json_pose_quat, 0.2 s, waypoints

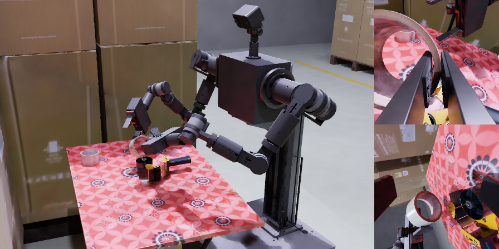R 569 -211 151, 65 64 -41, -39 -19 -90, 86. L 542 -46 167, 11 -93 -36, -95 -20 23, 8. Base. Camera 1173 1489 847, -44 -83 -34, -89 46 0
{"right": {"position": [0.569, -0.211, 0.151], "rotation": [0.514, -0.751, 0.376, -0.173], "gripper": 0.086}, "left": {"position": [0.542, -0.046, 0.167], "rotation": [0.426, 0.679, -0.468, 0.373], "gripper": 0.008}, "base": [0.000, 0.000, 0.000]}

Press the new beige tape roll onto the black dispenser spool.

{"right": {"position": [0.563, -0.206, 0.157], "rotation": [0.538, -0.734, 0.382, -0.157]}, "left": {"position": [0.543, -0.057, 0.172], "rotation": [0.443, 0.671, -0.448, 0.391], "gripper": 0.000}}
